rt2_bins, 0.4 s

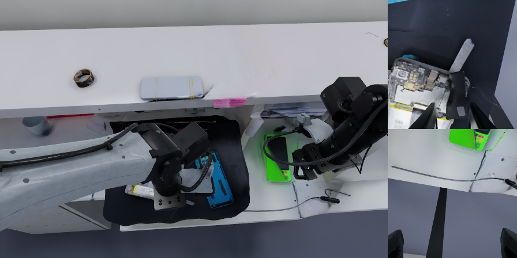R 237 -314 102, -1 0 -100, 21 -98 0, 82. L 211 27 40, -2 -7 -100, -100 -8 2, 28. Camera 55 -1 570, 56 -6 -83, -6 -100 3

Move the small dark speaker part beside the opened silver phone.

0 128 128 128 128 128 128 44 127 130 119 133 131 127 183
